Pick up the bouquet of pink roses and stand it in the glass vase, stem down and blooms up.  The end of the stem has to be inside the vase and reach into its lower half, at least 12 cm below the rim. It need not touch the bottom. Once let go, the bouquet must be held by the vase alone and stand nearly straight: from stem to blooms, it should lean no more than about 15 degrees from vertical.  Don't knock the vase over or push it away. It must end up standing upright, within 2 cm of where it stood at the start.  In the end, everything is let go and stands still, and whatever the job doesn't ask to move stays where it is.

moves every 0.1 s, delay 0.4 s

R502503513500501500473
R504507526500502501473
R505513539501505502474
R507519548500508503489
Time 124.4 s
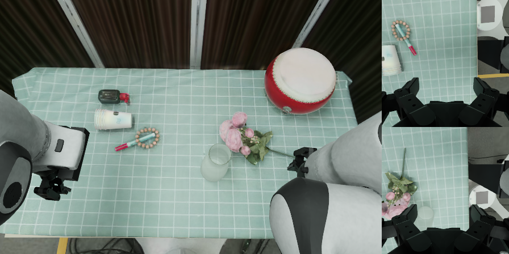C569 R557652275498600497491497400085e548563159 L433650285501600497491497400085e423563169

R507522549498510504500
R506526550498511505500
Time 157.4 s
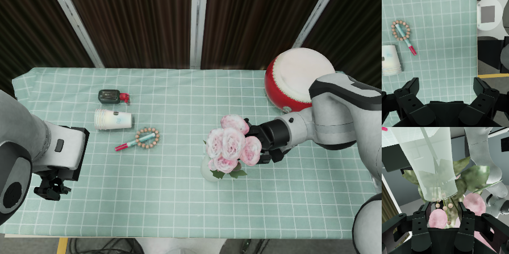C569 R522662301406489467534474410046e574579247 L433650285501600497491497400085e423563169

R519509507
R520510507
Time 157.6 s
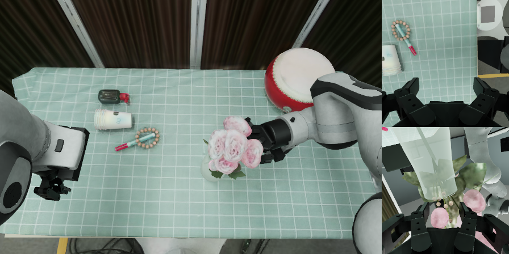C569 R523662301406489467535474410048e575580247 L433650285501600497491497400085e423563169

R526511510
R532510512
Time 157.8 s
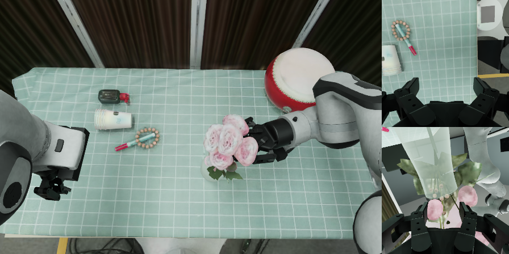C569 R525662302406489467535474410048e576581248 L433650285501600497491497400085e423563169

R526506511
R526502511
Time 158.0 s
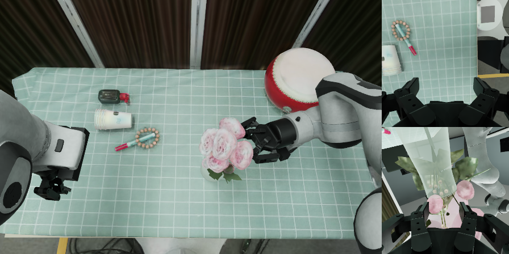C569 R528664303406489467534474410048e577582249 L433650285501600497491497400085e423563169

R524499511
R523496510
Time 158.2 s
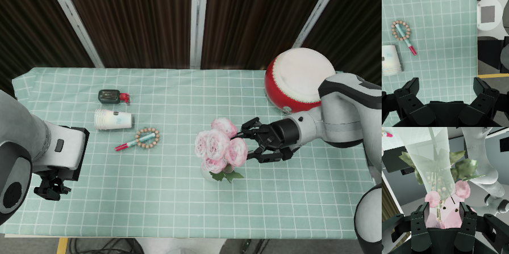C569 R531666304406489467535473410048e578584250 L433650285501600497491497400085e423563169

R521496510
R518496508
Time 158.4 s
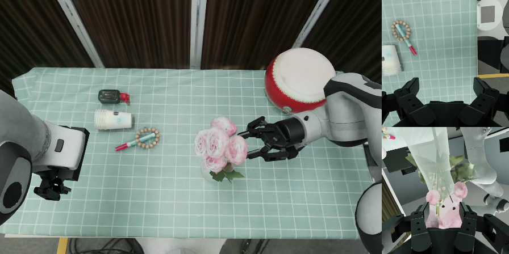C569 R535667305406489467534474410048e580587251 L433650285501600497491497400085e423563169

R515496507
R513496506
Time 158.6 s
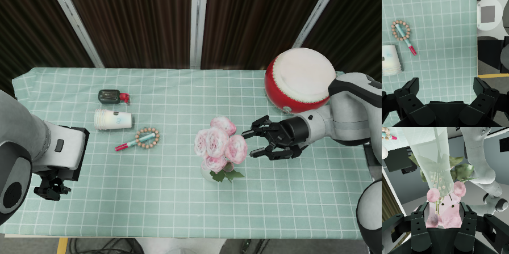C569 R538668306406488467534474410048e582588252 L433650285501600497491497400085e423563169

R512496506
R512496506
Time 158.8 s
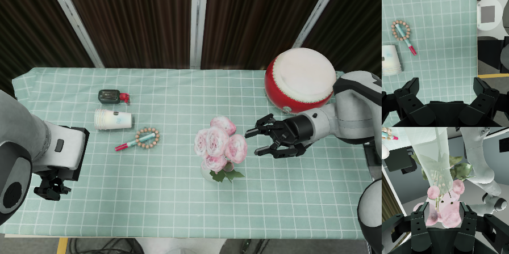C569 R541667307406489467535474410048e583590252 L433650285501600497491497400085e423563169

R512497506
R509497505
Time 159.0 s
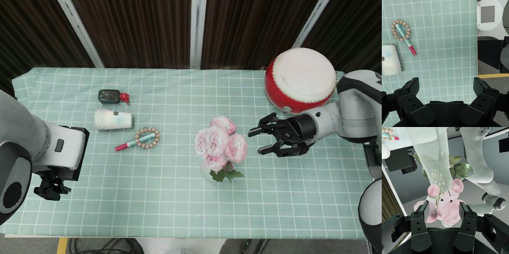C569 R543667308406489467535474410048e584590252 L433650285501600497491497400085e423563169

R507497504
R504497503
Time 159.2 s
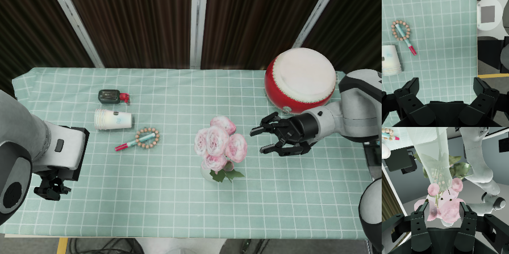C569 R544667308406489467535474410048e584591252 L433650285501600497491497400085e423563169

R503496502
R502496502
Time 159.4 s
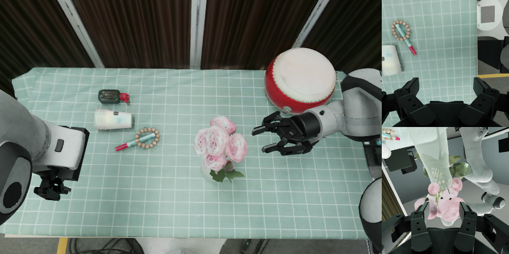C569 R546667309406489467535474410048e585592253 L433650285501600497491497400085e423563169

R502496502
R502496502
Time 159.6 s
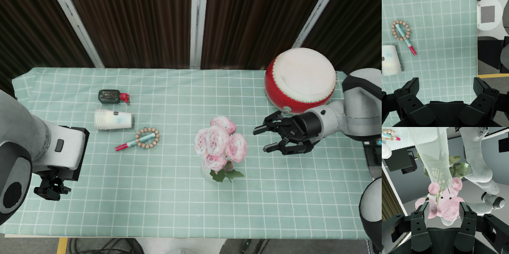C569 R546667309406488467535474410048e585592253 L433650285501600497491497400085e423563169

R502496502
R502496502
